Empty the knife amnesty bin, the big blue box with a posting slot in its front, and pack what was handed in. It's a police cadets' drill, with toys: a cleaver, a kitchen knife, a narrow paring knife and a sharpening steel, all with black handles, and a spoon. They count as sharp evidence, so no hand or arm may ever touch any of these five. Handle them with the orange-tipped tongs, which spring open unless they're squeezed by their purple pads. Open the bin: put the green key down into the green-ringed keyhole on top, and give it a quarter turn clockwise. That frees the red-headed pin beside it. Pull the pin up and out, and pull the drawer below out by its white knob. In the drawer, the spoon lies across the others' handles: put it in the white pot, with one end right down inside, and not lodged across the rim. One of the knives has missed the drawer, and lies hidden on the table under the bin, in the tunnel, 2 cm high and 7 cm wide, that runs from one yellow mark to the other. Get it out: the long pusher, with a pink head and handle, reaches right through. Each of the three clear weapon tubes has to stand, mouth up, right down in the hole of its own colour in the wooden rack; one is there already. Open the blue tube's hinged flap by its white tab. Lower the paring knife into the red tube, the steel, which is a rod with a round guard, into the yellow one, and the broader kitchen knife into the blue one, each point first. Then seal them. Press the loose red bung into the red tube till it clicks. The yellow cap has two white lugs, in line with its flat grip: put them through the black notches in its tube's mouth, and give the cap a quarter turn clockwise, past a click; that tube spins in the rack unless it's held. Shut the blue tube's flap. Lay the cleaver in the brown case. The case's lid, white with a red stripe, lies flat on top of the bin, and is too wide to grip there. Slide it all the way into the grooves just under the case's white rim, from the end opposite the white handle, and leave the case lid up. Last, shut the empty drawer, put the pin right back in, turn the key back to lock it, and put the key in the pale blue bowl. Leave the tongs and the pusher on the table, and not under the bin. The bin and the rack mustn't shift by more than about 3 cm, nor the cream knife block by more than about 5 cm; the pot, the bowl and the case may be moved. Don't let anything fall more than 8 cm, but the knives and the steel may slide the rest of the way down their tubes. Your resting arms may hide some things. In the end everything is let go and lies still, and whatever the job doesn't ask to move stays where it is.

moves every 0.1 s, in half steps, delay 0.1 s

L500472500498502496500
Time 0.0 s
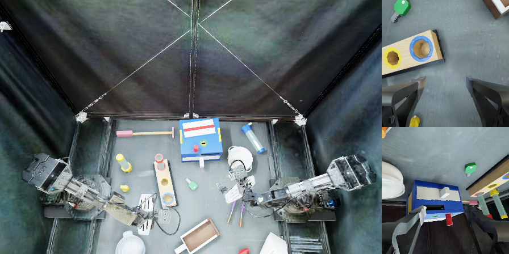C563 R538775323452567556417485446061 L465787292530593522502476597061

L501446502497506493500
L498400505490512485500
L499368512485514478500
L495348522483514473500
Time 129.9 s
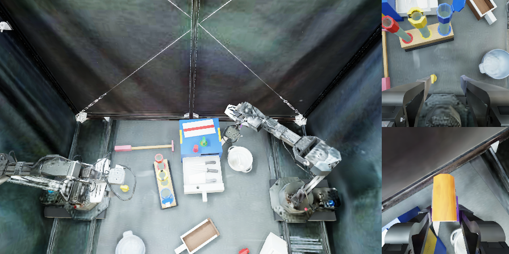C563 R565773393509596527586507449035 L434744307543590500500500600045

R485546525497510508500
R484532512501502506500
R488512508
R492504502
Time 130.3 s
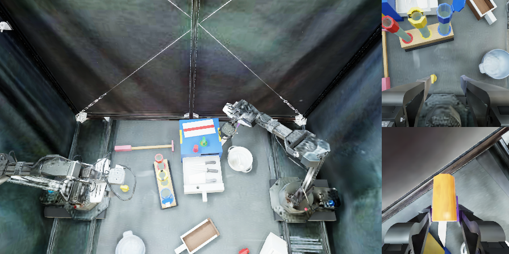C563 R564784399508597522581506442035 L434744307543590500500500600045

R496496500
R496494500
R496492500
R496492500
R496492500
R496494500
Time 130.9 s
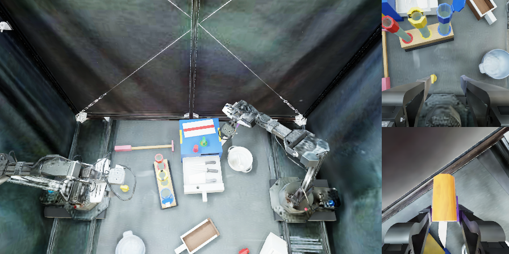C563 R564785399508597522581506442035 L434744307543590500500500600045

R496494502
R498494501
R498494501
R498494501
R498494501
R499494503
R501496502
R500498500
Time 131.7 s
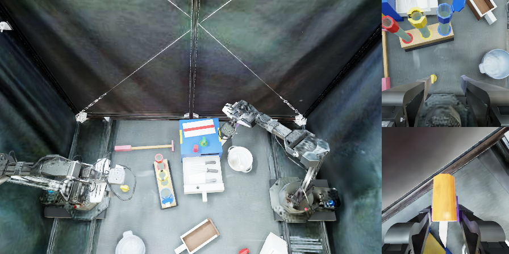C563 R564784399508597523581507442035 L434744307543590500500500600045

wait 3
R500508500
R501518502502498499500
R502518499
R504524498
R505526496498498496500
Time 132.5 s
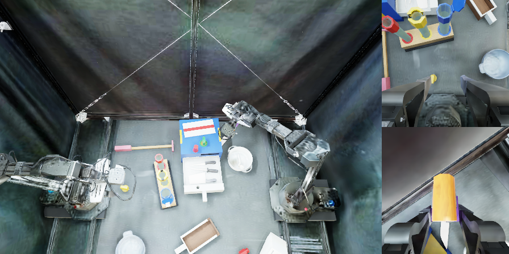C563 R563785400506597524582509443035 L434744307543590500500500600045

R505528496
R505526496497498495500
R504530494497498495500
R506536495497498493500
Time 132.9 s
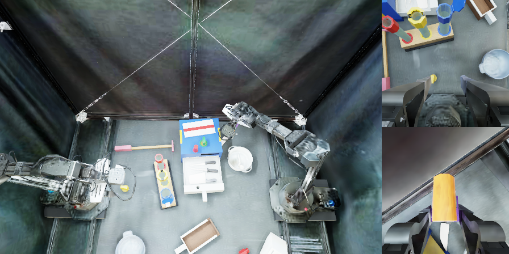C563 R564786400506597525582509443035 L434744307543590500500500600045

R504538494495496494500
R501532493496496495500
R503526492496498495500
R503522492496498495500
